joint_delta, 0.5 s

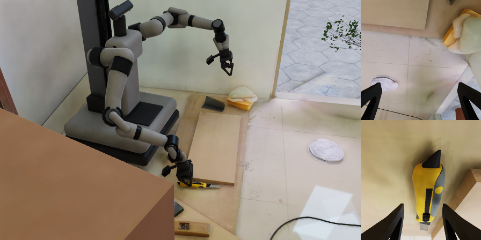R joints -10 45 -31 -92 -131 -48 -9, 430 -250 46, 33 8 -94, -24 97 0, 45. L joints -21 82 -7 -112 -45 -57 -58, 448 368 348, 30 9 -95, -28 96 1, 89. Camera 843 -1511 1309, -28 77 -56, 94 34 0

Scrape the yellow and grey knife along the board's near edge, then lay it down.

R452480430573521548504501
